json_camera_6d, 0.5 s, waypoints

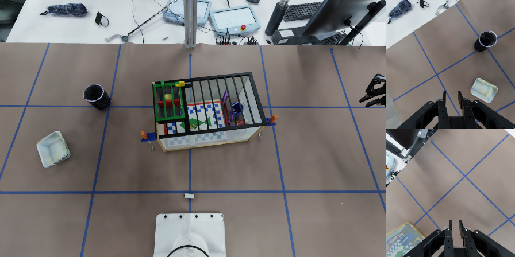R 604 -95 625, -8 28 96, 72 68 -14, 22. L -710 -119 618, -10 24 97, 85 53 -4, 34. Camera 796, 1 -35 -94
{"right": {"position": [0.604, -0.095, 0.625], "rotation": [0.689, -0.677, 0.258, 0.720, 0.681, -0.135], "gripper": 0.022}, "left": {"position": [-0.710, -0.119, 0.618], "rotation": [0.523, -0.813, 0.256, 0.846, 0.531, -0.043], "gripper": 0.034}}

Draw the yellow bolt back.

{"right": {"position": [0.478, -0.101, 0.621], "rotation": [0.996, 0.053, 0.068, -0.041, 0.987, -0.157], "gripper": 0.022}, "left": {"position": [-0.502, -0.137, 0.609], "rotation": [0.768, -0.604, 0.211, 0.638, 0.750, -0.175], "gripper": 0.034}}
